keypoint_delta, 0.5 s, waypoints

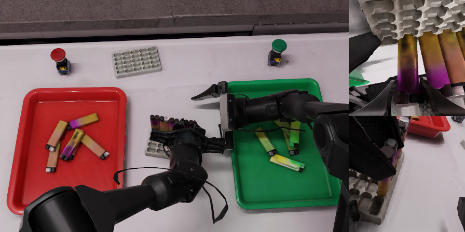R 56 838 391, -88 46 6, -6 -24 97, 100. L 29 799 356, 4 63 78, -98 -14 17, 22. Camera 871, 0 90 43, 100 0 0

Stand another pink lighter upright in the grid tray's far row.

R501502500504506494503505504 L501502498483497503512502499
